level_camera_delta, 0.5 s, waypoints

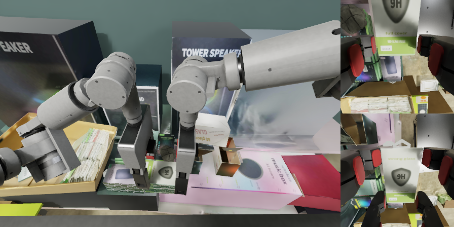R 55 588 286, 0 100 0, -11 0 -99, 82. L -81 587 296, 5 100 0, -16 1 -99, 106. Base. Camera 803, 1 67 74, 100 -2 0

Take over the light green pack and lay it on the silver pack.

R500500500500500500488 L501504499500500500500 B500500500
